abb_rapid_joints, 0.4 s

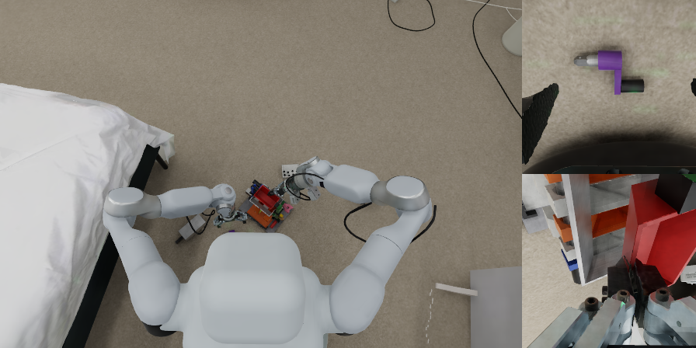R joints 20 51 -93 82 -87 23 22, 425 -44 189, -5 62 -78, -69 54 48, 3. L joints -4 -56 80 -89 -154 15 -56, 304 117 85, -18 -5 -98, 20 -98 1, 101. Camera 43 -14 1495, 34 0 -94, 1 -100 0
T_ROB_R: MoveAbsJ [19.5,51.1,-92.6,82.5,-86.9,23.2,22.4], vmax, fine, tool0;
T_ROB_R: g_MoveTo 3.1;
T_ROB_L: MoveAbsJ [-3.6,-56.0,80.1,-89.3,-153.6,14.9,-55.9], vmax, fine, tool0;
T_ROB_L: g_MoveTo 100.6;

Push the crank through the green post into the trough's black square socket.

T_ROB_R: g_MoveTo 0.0;
T_ROB_L: MoveAbsJ [-1.2,-56.1,77.1,-88.1,-153.4,15.0,-58.0], vmax, fine, tool0;
T_ROB_L: g_MoveTo 101.0;
